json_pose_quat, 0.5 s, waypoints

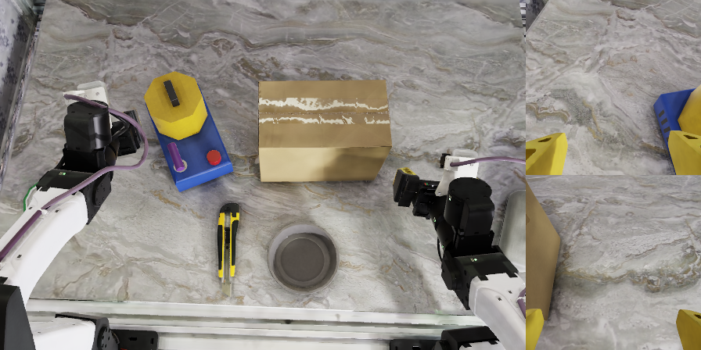R 315 -279 93, 83 1 -56, -4 -100 -8, 88. L 392 314 130, 76 20 -61, 26 -97 0, 65. Camera -3 -5 935, 35 3 -94, 4 -100 -2
{"right": {"position": [0.315, -0.279, 0.093], "rotation": [0.028, -0.882, 0.038, -0.468], "gripper": 0.088}, "left": {"position": [0.392, 0.314, 0.130], "rotation": [0.054, -0.890, -0.117, -0.437], "gripper": 0.065}}

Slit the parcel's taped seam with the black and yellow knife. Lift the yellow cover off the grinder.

{"right": {"position": [0.254, -0.251, 0.093], "rotation": [0.031, -0.908, 0.114, -0.402], "gripper": 0.087}, "left": {"position": [0.404, 0.274, 0.170], "rotation": [0.061, -0.928, -0.163, -0.328], "gripper": 0.049}}
